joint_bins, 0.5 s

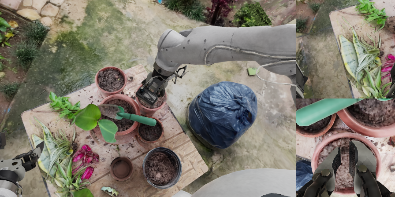R joints 26 -81 -65 -66 -38 -50 -23, 459 -95 155, -19 37 -91, 89 45 0, 11. L joints 84 -85 -118 -117 60 -35 -69, 452 345 229, 79 -23 -58, -27 -96 1, 121. Camera 191 177 890, 32 -33 -89, -47 -87 15

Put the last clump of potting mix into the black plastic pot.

131 125 122 127 130 130 124 5 128 128 128 128 128 128 128 255
